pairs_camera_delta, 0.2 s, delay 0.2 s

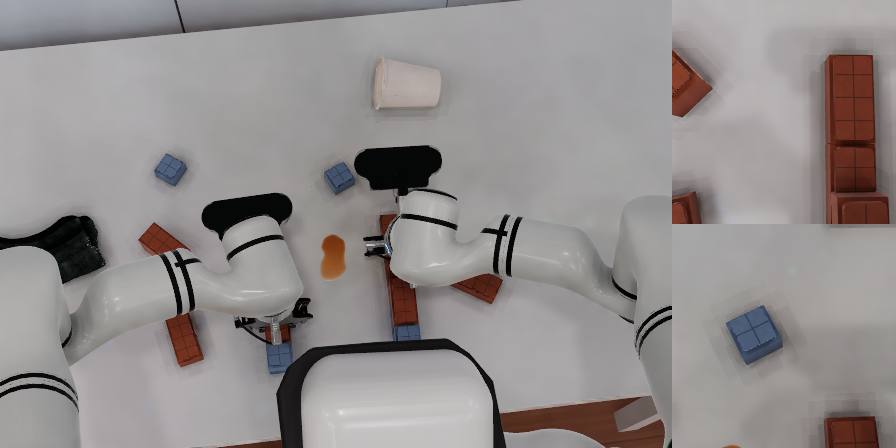R 79 30 1210, -3 8 100, 100 -9 3, 32. L -76 124 1155, -1 28 96, 99 -13 5, 32. Camera 1162, 0 -35 -94

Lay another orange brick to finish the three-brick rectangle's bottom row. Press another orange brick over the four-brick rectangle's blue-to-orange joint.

R: position x=+1 y=+1 z=+0 grip=+15 | L: position x=+0 y=+0 z=+0 rotation rx=+0.0 ry=+0.2 rz=+0.5 grip=+15
